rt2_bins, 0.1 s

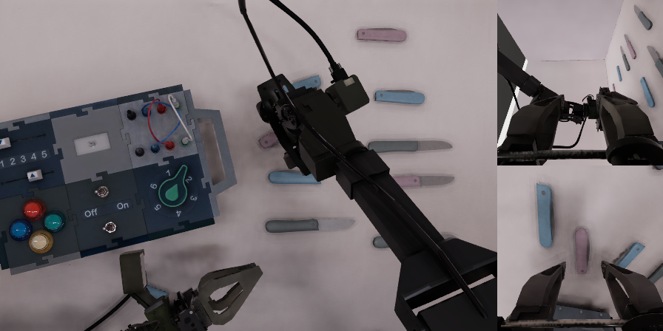R 420 -153 31, 0 0 -100, -90 -44 0, 60. L 216 -76 194, 50 -86 1, 0 -1 -100, 44. Camera 301 -4 844, 8 -11 -99, -4 -99 11

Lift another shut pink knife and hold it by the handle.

0 128 128 126 128 128 128 35 128 128 128 128 128 128 92
